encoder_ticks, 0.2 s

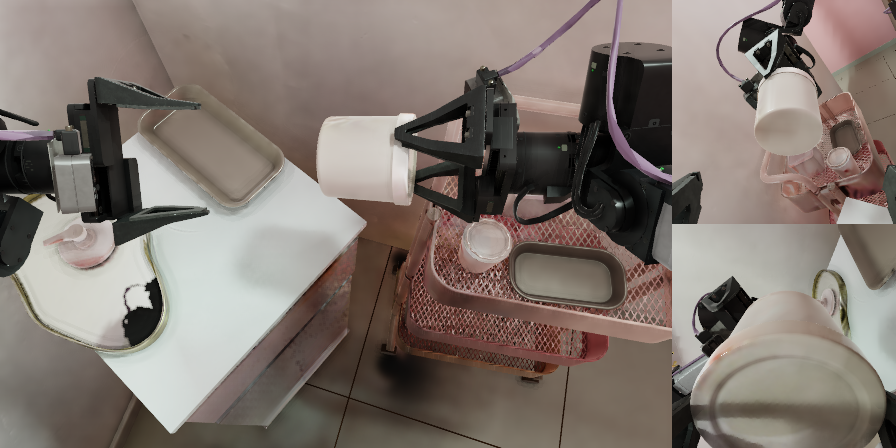R joints 8 90 49 4 -71 52, 321 -106 212, 13 97 -19, 2 -19 -98, 87. L joints -8 96 39 60 81 33, 304 101 236, 2 -100 1, -81 -2 -59, 89. Camera 83 -38 607, 40 1 -92, 2 -100 -1
2135,3069,2600,2099,1236,2642,87,1960,3135,2486,2736,2970,2419,89

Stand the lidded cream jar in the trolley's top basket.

2084,3080,2678,1802,1280,2331,72,1950,3127,2483,2723,2952,2103,90
